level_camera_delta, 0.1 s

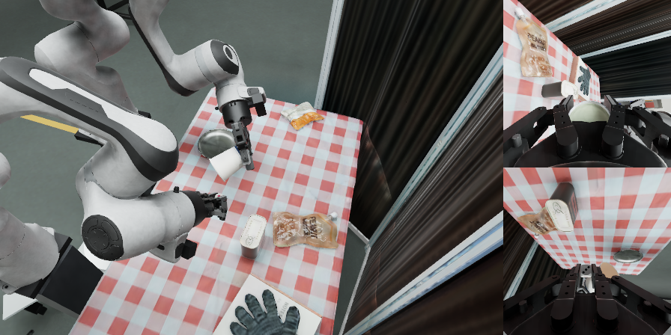R -82 667 386, 39 70 60, -89 13 43, 16. L -12 690 512, 22 34 -92, -15 -92 -37, 49. Camera 890, 0 81 58, 100 0 0

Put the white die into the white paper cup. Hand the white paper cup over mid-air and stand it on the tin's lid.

R483472484515510494484 L508488479494491526501
